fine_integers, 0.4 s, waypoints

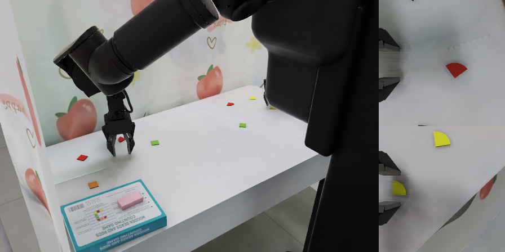R 356 -353 28, 0 1 -100, -71 -71 -1, 40. L 412 274 27, 0 0 -100, -35 -94 0, 39. Camera -466 644 674, 69 -50 -52, -59 -81 0
35603,-35350,2794,-28964,11992,-10,4044,41158,27449,2734,30883,-5622,-45,3941

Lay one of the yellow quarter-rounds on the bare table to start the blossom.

35739,-35201,1302,-29008,11988,12,3954,41176,27439,2752,30882,-5620,-25,3872
